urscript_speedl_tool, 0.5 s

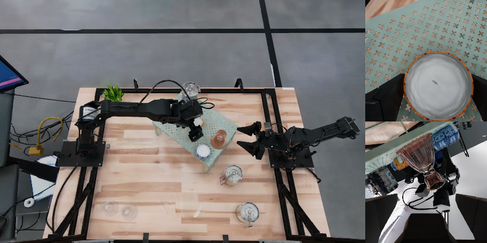R 228 828 325, -98 2 21, -20 -47 -86, 80. L 58 881 409, 52 82 24, 42 0 -91, 62. Camera 1056, 0 90 43, 100 0 0

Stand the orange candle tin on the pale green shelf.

speedl(in_tool([0.000, 0.000, 0.000, 0.00, 0.00, 0.00]), a=5) # right
rq_move(0) # right
speedl(in_tool([0.000, 0.000, -0.012, 0.01, 0.00, -0.01]), a=5) # left
rq_move(15) # left
